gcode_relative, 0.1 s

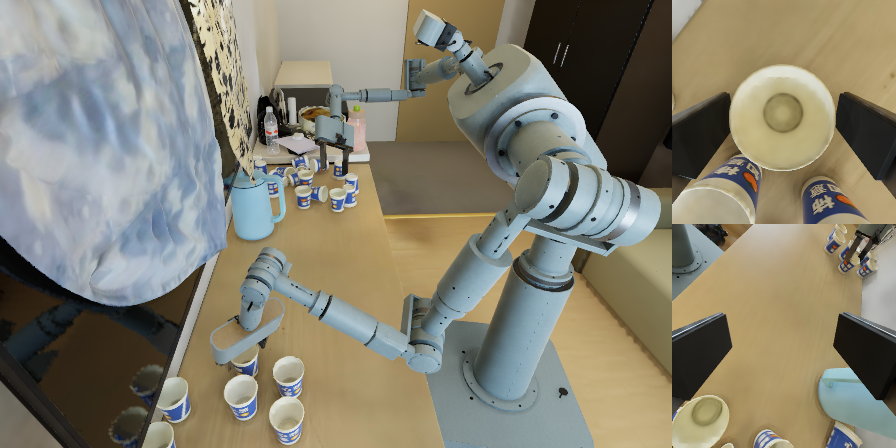R 443 -320 237, -9 73 -67, 76 48 43, 84. L 558 349 70, 28 -24 -93, -64 -77 0, 83. Camera 265 859 813, 12 -82 -57, -99 -14 0

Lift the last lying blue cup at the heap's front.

T1 G91 G1 X0.0 Y0.0 Z0.0 A0.0 B0.0 C0.0 S82.4
T2 G91 G1 X0.0 Y0.0 Z0.0 A0.0 B0.0 C0.0 S83.6
